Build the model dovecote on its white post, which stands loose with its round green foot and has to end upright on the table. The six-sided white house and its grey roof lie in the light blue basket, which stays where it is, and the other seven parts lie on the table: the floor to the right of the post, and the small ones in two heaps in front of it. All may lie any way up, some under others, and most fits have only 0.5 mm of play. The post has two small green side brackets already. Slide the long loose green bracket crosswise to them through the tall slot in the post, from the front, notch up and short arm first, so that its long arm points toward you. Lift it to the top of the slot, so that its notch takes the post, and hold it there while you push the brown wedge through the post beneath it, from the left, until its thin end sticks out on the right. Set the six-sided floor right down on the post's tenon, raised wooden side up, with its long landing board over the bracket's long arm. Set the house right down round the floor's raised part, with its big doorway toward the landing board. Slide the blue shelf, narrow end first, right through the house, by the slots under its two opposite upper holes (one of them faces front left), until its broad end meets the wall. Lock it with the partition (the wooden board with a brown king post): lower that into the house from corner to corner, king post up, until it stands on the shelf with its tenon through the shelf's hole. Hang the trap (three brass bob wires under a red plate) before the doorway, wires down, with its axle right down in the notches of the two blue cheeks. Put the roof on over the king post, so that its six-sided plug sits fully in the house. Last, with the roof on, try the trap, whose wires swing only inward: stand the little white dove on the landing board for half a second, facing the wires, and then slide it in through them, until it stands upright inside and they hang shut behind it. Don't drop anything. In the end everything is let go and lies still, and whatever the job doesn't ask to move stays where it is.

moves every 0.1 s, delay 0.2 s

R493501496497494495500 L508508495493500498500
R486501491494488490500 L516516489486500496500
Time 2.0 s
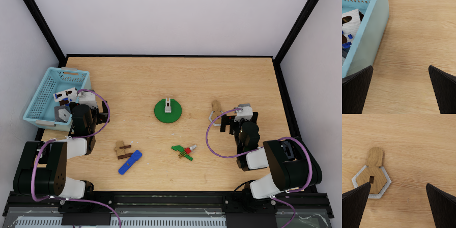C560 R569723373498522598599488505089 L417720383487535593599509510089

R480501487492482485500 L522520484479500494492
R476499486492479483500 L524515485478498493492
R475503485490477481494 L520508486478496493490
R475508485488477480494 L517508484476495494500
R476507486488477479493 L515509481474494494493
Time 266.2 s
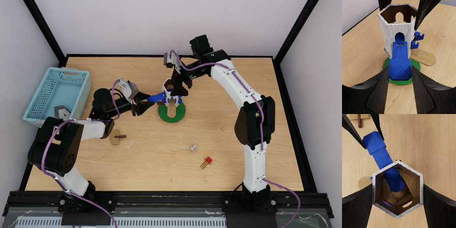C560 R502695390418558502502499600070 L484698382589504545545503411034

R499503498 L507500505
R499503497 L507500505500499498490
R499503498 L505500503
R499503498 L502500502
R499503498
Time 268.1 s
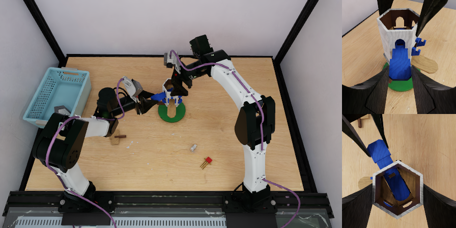C560 R502695390418558502502499600070 L487699383589502546546501411034

R499503498 L504501503
R499503498 L504501503
R499503498 L505501504
R499503498 L505501504
R499503498 L506501504
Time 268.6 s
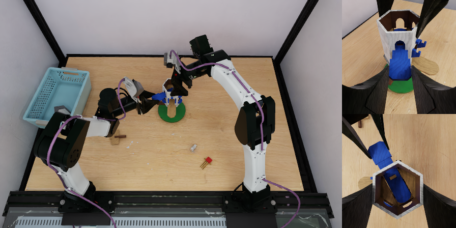C560 R502695390418558502502499600070 L488699384589501546546503411034

R499503498 L506501504
R499503498 L505501504
R499503498 L505501504
R499503498 L505501504
R499503498 L505501504
R499503498 L505501504
R499503498 L505501504
R499503498 L505501504
R499503498 L505501504
R499503498 L505501504
R499503498 L505501504
R499503498 L505501504
R499503498 L505501504
R499503498 L505501504
R499503498 L503501504
R499503498 L501501504
R499503498 L501501504
R499503498 L500501503498500501490
R499503498 L499501503
R499503498 L498501502
R499503498 L499501502
R499503498 L499501502
R499503498 L498501502
R499503498 L499501502
R499503498 L499501502
R499503498
R499503498
R499503497
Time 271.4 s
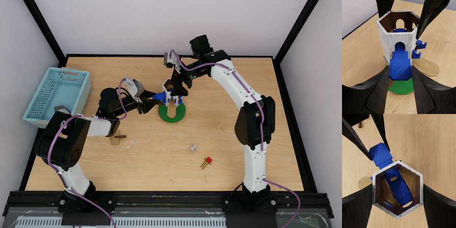C560 R502695390418558502502500600070 L488699384589501546546502411034

R499503497 L499501502
R499503498 L499501502
R499503498 L499501502
R499503498
R499503497
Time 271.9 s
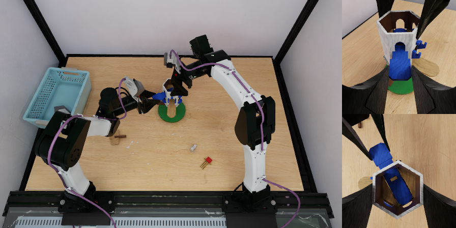C560 R502695390418558502502500600070 L488699384589501546546502411034

R499503498
R499503498
R499503497 L499501501498500501490
R499503497 L499501501497500501490
R499503498 L499501501496500501490
R499503497 L499501501496500501490
R499503497 L499500500496500500490
R499503498 L499501500496500500490
R499503497 L501501499498500500490
R499503497 L503501498
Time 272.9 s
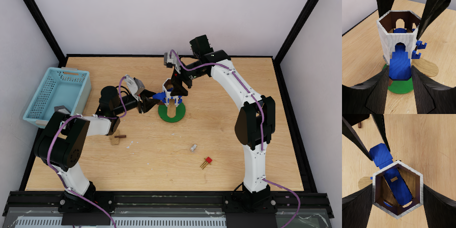C560 R502695390418558502503500600070 L488698384589503546546500411034

R499503498 L503501499500500501490
R499503498 L502501500501500501490
R499503498 L503501501
R499503498 L505501502
R499503498 L506500502
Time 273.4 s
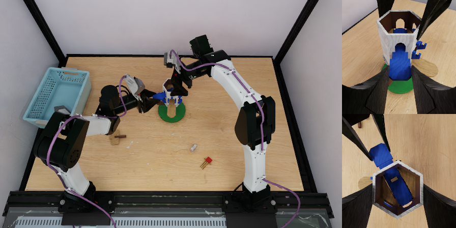C560 R502695390418558502503500600070 L488698384589504545546499411034

R499503498 L506501503502499501490
R499503498 L506500503
R499503497 L505500503
R499503497 L505500502
R499503498 L504500502
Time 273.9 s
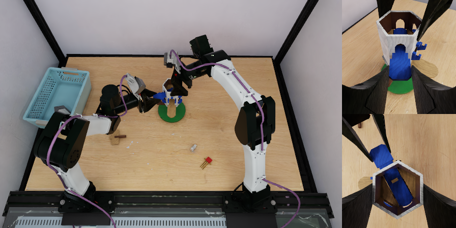C560 R502695390418558502503500600070 L489698385589505546546499411034

R499503497 L504501502
R499503498 L503500502
R499503498 L502501501
R499503498
R499503498
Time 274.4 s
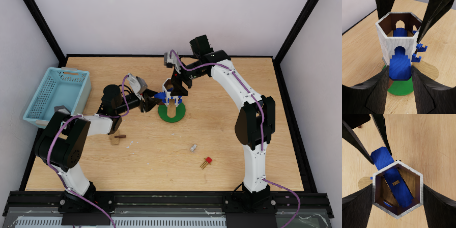C560 R502695390418558502503500600070 L490698385589505546546500411034

R499503498
R499503498
R499503498
R499503498
R499503497 L500500500
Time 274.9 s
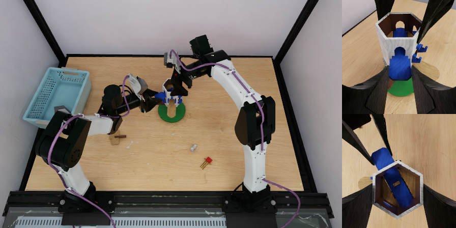C560 R502695390418558502503500600070 L491699385589504546546501411034

R499503498 L502500501
R499503498 L503500502
R499503498 L505500503
R499503498 L506500503
R499503498 L507500504
R499503498 L507500504
R499503498 L506500504
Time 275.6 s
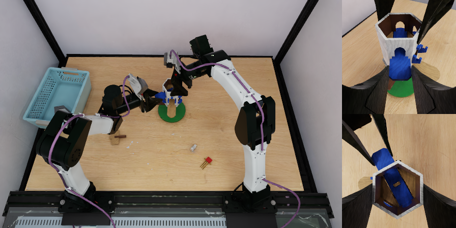C560 R502695390418558502503499600070 L491699386589504546546501411034

R499503498 L506500503
R499503498 L505500503
R499503498 L505500503
R499503498 L505500503
R499503498 L504500502
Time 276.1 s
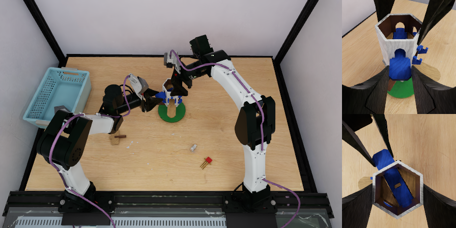C560 R502695390418558502503499600070 L491699386589504546546501411034

R499503498 L504500502
R499503498 L503500502
R499503498 L503500502
R499503498 L503500502
R499503498 L503500502
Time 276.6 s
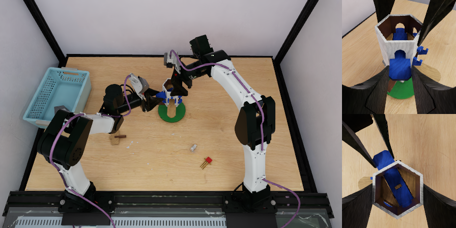C560 R502695390418558502503499600070 L492698386589504546546501411034

R499503498 L503500502
R499503498 L503500502
R499503498 L502500502
R499503498 L502500502
R499503498 L503500502
R499503498 L503500502
R499503498 L503500502500500500514
R499503498 L503500502500500500514
R499503498 L503500502500500500514
R499503497 L501497500
R499503498 L499490499
R499503498 L499488499503501499500
R499503498 L499489499503501499500
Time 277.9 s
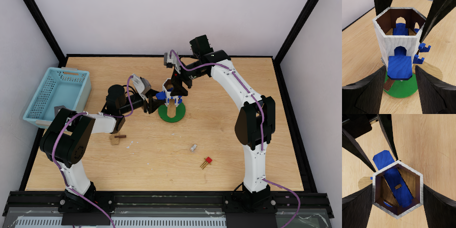C560 R502695390418558502503499600070 L493702387588506547547499412046

R499503498500499500521 L494487497503501499500
R499503498500499500521 L489485496
R508493498500500500518 L481481490
R518475506503501501500 L473481484
R527464507503502502500 L469500481499499508500
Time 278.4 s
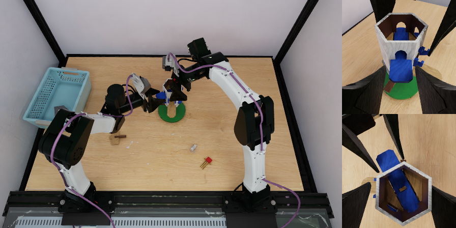C560 R501698388419559500501502600089 L492698387588504547547501412046

R531456506503501503500 L471521479497498516500
R541462503500507502500 L476536479495498522500
R548468499498511501500 L477546480493498525500
R545474496497513501500 L478545483492498522500
R544474490495517500500 L476543483492498524506
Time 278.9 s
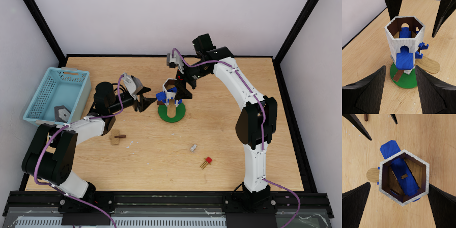C560 R507694387421562499504506600089 L484693383587510549548511413046

R542473489495520500500 L474541483492499526506
R538478488494524498494 L472537482492500529507
R534483489494526497494 L472530482493502530500
R525487492494527497493 L472523483493503530500
R519490494495528497500 L472523481492504530500
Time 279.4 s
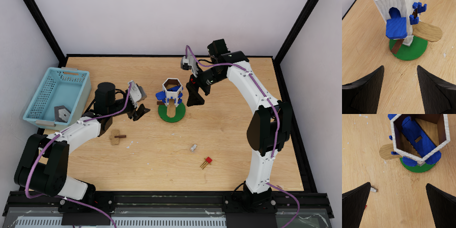C560 R521695377426568502525525594084 L476703378579538548543522412054

R515492497495529497500 L473523479489504530500
R512494497496529496500 L473523478487504530500
R510494498496529496495 L474523476486504529506
R507494498496528496495 L476524475484505529506
R507495498496528497494 L477529474481504529507
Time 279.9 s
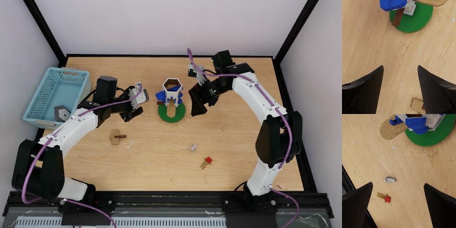C560 R526701368435576507551536578081 L469705376565562544533529410055

R508496499496529497500 L476532474479503529500
R509497498496529496500 L477533473479502529500
R508497498496529496500 L477533472479501529500
R508497499497529496500 L478533473480501528500
R508498498496529497500 L478532474480501528500
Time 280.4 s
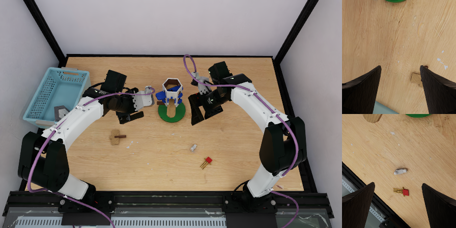C560 R529708358449585509577541549075 L463710371541586530520524405062

R509499499496529497494 L477533475481500528500
R509499499496529497494 L477533476481500529500
R509500499496529496493 L478533476482501529500
R509501498496529496500 L478533476482501529500
R509501498495529496500 L478533476483500529500
